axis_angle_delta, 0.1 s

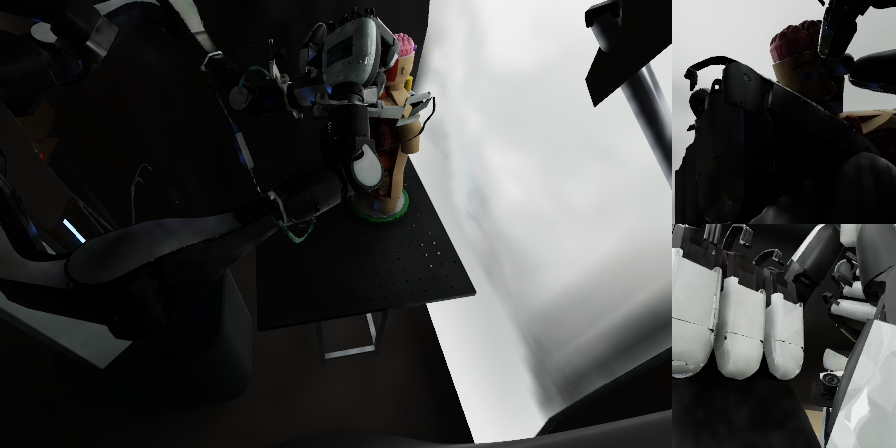R 546 -8 359, 12 84 -53, 6 -54 -84, 12, tips 52 97 72, 53 60 76, 28 80 14, 41 79 -2, 54 79 -14. L 519 128 363, 72 63 30, 66 -75 0, 76, tips 35 -126 76, 36 -24 81, 23 -73 15, 37 -72 0, 52 -72 -12. Camera 352 -564 630, 14 64 -76, 97 -23 -2

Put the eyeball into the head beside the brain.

right position: 0.2 0.0 0.0; rotation: 0.18 0.19 0.97 0.1; gripper: 0.0; thumb: 0.0 0.1 0.0; index: 0.0 0.0 0.0
left position: 0.0 0.0 0.0; gripper: 8.1; thumb: 0.0 0.1 0.0; index: 0.0 -0.1 0.0; little: 0.0 0.0 0.0
